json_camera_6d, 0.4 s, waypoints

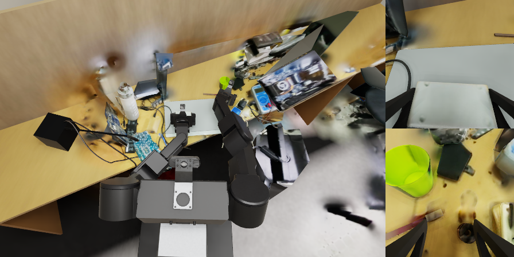R 216 -198 1431, 33 -25 91, 89 41 -21, 60. L -54 -81 1353, -1 -50 87, 100 1 1, 90. Camera 1205, 2 -47 -88
{"right": {"position": [0.216, -0.198, 1.431], "rotation": [0.318, -0.881, -0.352, 0.889, 0.405, -0.212], "gripper": 0.060}, "left": {"position": [-0.054, -0.081, 1.353], "rotation": [0.009, -0.866, -0.500, 1.000, 0.005, 0.010], "gripper": 0.090}}

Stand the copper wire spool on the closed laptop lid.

{"right": {"position": [0.212, -0.186, 1.440], "rotation": [0.324, -0.885, -0.333, 0.890, 0.405, -0.209], "gripper": 0.060}, "left": {"position": [-0.056, -0.075, 1.367], "rotation": [0.020, -0.869, -0.495, 1.000, 0.010, 0.023], "gripper": 0.080}}
